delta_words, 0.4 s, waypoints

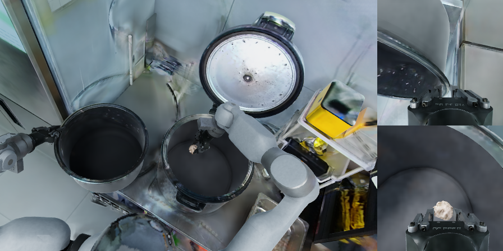R 220 1020 487, -25 97 -3, -12 0 99, 39. L -344 974 512, 32 61 72, -94 12 32, 18. Camera 1196, 16 85 51, 98 -19 0

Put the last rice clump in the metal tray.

R right 30 up 63 near 41 cw 1 close 2 L close 18
